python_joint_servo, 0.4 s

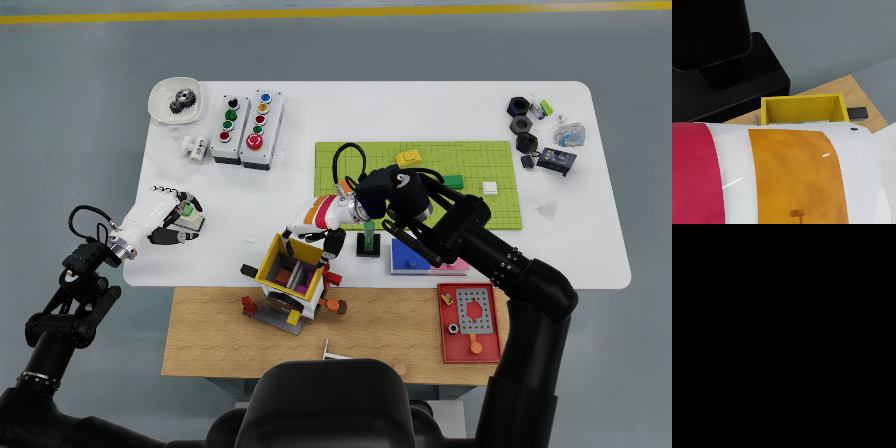R joints 94 -19 9 67 -75 40 24, 363 48 282, -69 31 -65, 41 91 0, 47, tips -72 105 182, -80 179 201, -69 120 145, -87 120 134, -108 124 127. L joints -30 57 -50 -79 86 -6 -18, 468 280 206, 1 -79 -61, 99 -8 13, 47, tips -1 134 173, 3 203 183, 17 144 132, 32 153 122, 53 161 116. Camera 19 -29 1207, 41 2 -91, 2 -100 -2
right.servo_j([1.635, -0.326, 0.156, 1.170, -1.315, 0.693, 0.410])
right.gripper.move(0.047)
right.move_thumb(-0.072, 0.105, 0.182)
right.move_index(-0.080, 0.179, 0.201)
right.move_middle(-0.069, 0.120, 0.145)
right.move_ring(-0.087, 0.120, 0.134)
right.move_little(-0.108, 0.124, 0.127)
left.servo_j([-0.526, 0.990, -0.868, -1.376, 1.499, -0.108, -0.306])
left.gripper.move(0.047)
left.move_thumb(-0.001, 0.134, 0.173)
left.move_index(0.003, 0.203, 0.183)
left.move_middle(0.017, 0.144, 0.132)
left.move_ring(0.032, 0.153, 0.122)
left.move_little(0.053, 0.161, 0.116)

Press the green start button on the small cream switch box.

right.servo_j([1.633, -0.414, 0.171, 1.240, -1.275, 0.703, 0.370])
right.gripper.move(0.054)
right.move_thumb(-0.072, 0.106, 0.182)
right.move_index(-0.080, 0.178, 0.201)
left.servo_j([-0.508, 0.942, -0.848, -1.312, 1.571, -0.013, -0.312])
left.gripper.move(0.050)
left.move_index(0.003, 0.202, 0.183)
